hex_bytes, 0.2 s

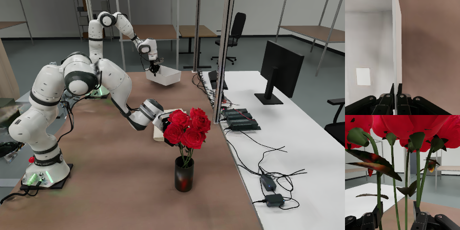R 65 628 812, 49 1 -87, -87 0 -49, 53. L -171 755 2110, 7 100 5, -70 8 -71, 4. Camera 886, 0 50 87, 100 0 0

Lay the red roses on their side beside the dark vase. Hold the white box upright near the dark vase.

8B27F77FF800800800D758B29007D280381C938FFF
